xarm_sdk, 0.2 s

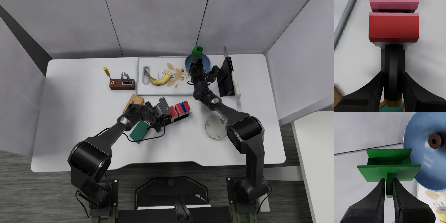R 580 -113 139, 94 6 -32, -33 10 -94, 9. L 315 56 72, 13 -32 -94, -93 -36 0, 25. Camera 59 30 998, 30 -1 -95, -2 -100 0
right.set_servo_cartesian([579.9, -113.1, 139.1, -109.1, 6.3, -88.7])
right.set_gripper_position(76)
left.set_servo_cartesian([314.6, 56.4, 71.6, -179.9, -20.4, -68.9])
left.set_gripper_position(213)

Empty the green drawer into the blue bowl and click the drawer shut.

right.set_servo_cartesian([578.8, -123.1, 141.1, -109.2, 18.6, -92.7])
right.set_gripper_position(0)
left.set_gripper_position(0)
